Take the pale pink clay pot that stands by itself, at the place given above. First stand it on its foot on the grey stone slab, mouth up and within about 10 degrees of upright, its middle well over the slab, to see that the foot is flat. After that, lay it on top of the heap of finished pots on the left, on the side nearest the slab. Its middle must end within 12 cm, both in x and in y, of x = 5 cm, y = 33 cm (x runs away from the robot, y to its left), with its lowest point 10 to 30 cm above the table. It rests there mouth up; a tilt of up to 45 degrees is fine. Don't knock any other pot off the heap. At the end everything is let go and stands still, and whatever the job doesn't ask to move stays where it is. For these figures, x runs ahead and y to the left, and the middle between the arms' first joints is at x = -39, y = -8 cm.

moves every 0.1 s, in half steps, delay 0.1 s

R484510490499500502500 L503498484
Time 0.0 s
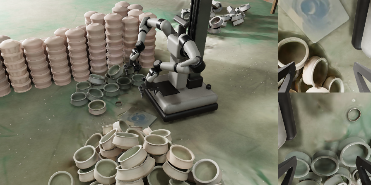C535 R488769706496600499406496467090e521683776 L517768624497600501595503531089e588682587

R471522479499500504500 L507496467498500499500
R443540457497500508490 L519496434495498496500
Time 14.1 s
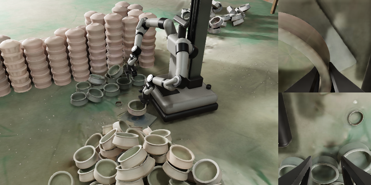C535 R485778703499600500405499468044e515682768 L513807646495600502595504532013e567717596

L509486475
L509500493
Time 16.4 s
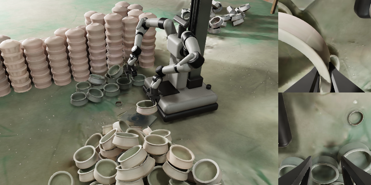C535 R485778703499600500405499468044e515682768 L532773601509596473595500531013e589673592

L539458372488500498490
L545476365492498499490
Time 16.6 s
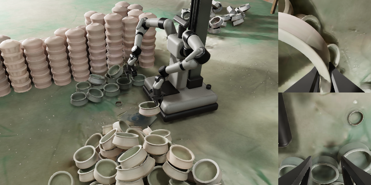C535 R485778703499600500405499468044e515682768 L536770589510595469595500531013e597668593

L546486368
L540504379
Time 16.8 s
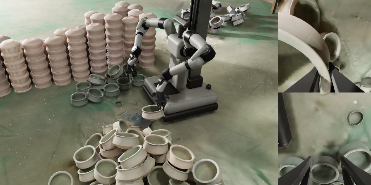C535 R485778703499600500405499468044e515682768 L542769577512594469595498532013e603666595

L530516390
L524538426
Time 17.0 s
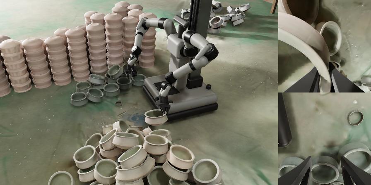C535 R485778703499600500405499468044e515682768 L544770566511594468595500532013e606666595

L517550451
L505550472
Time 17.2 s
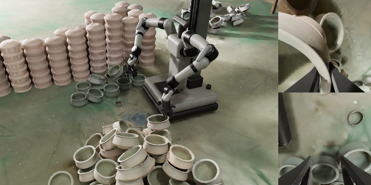C535 R485778703499600500405499468044e515682768 L548775560512594467594500533013e605667594

L496542482
L490528492
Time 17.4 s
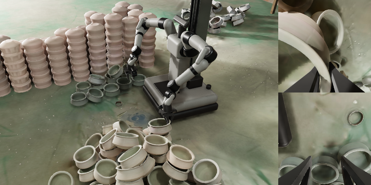C535 R485778703499600500405499468044e515682768 L549779558512594467594499533013e603669593

L492520493
L491508495501502503533
